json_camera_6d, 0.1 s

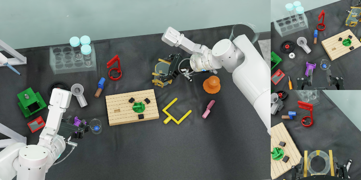R 98 -72 1132, -64 8 76, 38 -83 41, 66. L -173 94 969, 20 -30 93, 96 25 -12, 34. Camera 1083, 0 -44 -90
{"right": {"position": [0.098, -0.072, 1.132], "rotation": [-0.663, -0.557, -0.500, 0.382, -0.826, 0.414], "gripper": 0.066}, "left": {"position": [-0.173, 0.094, 0.969], "rotation": [0.196, -0.919, -0.341, 0.960, 0.251, -0.124], "gripper": 0.034}}

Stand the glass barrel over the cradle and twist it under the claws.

{"right": {"position": [0.097, -0.076, 1.128], "rotation": [-0.657, -0.558, -0.507, 0.385, -0.826, 0.412], "gripper": 0.026}, "left": {"position": [-0.174, 0.093, 0.969], "rotation": [0.196, -0.919, -0.341, 0.960, 0.251, -0.125], "gripper": 0.034}}
